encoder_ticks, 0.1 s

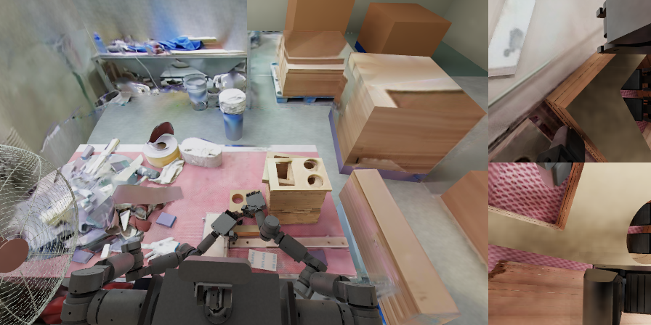R joints -69 105 -142 67 119 42 56, 582 -99 49, -1 -6 -100, -96 27 -1, 73, tips -59 -52 145, -81 -137 145, -56 -154 142, -6 -90 64. L joints -120 -88 -17 50 -65 33 -154, 459 -4 32, -6 -31 -95, 98 -19 0, 47, tips -57 82 129, -65 137 125, -41 158 128, -11 105 33. Camera -100 -66 1216, 67 3 -74, 5 -100 1
1263,3241,436,2812,3402,2530,2685,73,-59,-52,145,-81,-137,145,-56,-154,142,-6,-90,64,679,1045,1855,2621,1303,2426,298,47,-57,82,129,-65,137,125,-41,158,128,-11,105,33

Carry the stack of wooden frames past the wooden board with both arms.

1264,3242,437,2805,3405,2525,2686,73,-59,-53,145,-81,-136,145,-56,-154,142,-6,-90,64,663,1038,1893,2608,1269,2445,300,49,-58,82,129,-65,137,125,-41,158,128,-11,105,32
